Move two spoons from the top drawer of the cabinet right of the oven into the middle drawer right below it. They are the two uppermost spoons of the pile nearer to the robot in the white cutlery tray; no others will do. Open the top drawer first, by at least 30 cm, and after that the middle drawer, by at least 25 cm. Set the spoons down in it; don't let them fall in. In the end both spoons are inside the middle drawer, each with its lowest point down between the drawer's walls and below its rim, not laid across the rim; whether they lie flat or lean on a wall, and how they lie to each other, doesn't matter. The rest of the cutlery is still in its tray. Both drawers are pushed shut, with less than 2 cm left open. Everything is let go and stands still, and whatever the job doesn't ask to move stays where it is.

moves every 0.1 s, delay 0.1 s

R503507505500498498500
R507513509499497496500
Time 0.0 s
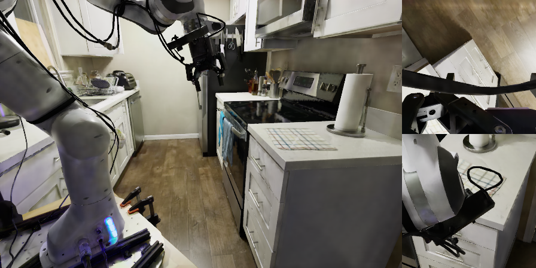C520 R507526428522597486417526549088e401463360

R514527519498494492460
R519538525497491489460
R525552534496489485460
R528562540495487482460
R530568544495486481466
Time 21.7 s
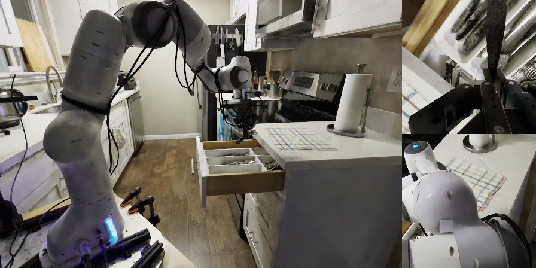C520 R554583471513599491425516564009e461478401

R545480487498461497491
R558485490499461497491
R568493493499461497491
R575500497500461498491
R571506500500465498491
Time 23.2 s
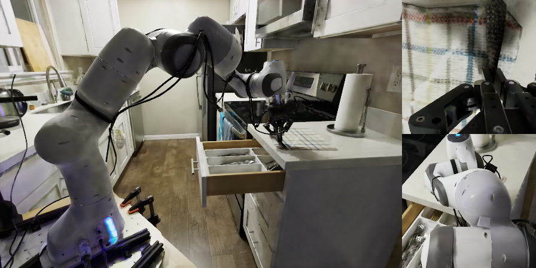C520 R589588465519598500402519498009e480494399

R506499504501498498491
R506499504501498498491
R506499504
R506499504
R506499504
R505499503
R503499502
R502499501
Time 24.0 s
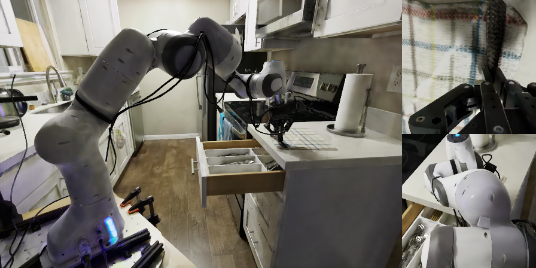C520 R590588466521598501402521497009e480494399

hold
hold
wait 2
R501500499500499500517
R500500499500499500517
R500500499500500500517
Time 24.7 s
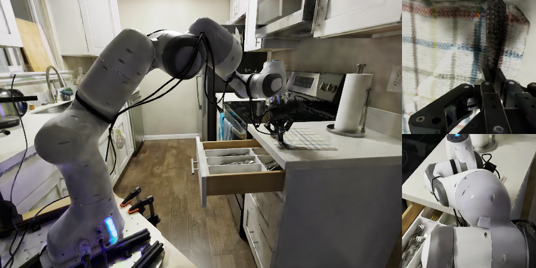C520 R590587466521598501402521496018e480495399

R500500499500500501508
hold
R499502499
R498502498
R498502498
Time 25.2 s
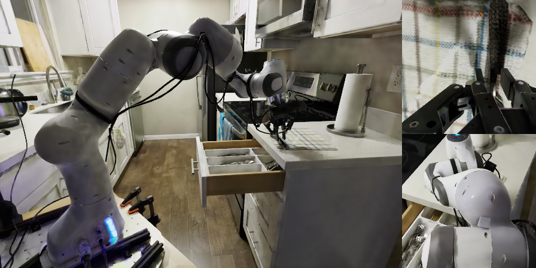C520 R591587466521598501402522496026e480495399

R498502498
R498502498
R497502498
R495492498
R493482498
R475477498500500497500
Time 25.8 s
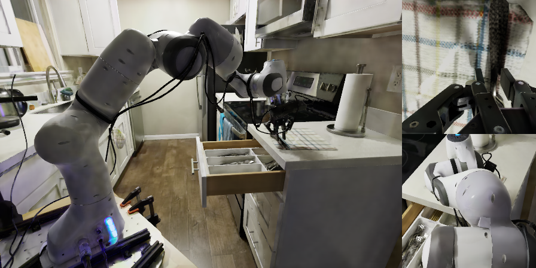C520 R591586467522598502402522496026e479493399

R456475497500500494500
R429485497499500488500
R406496493499501483500
R389507489499502480500
R378515483499503479500
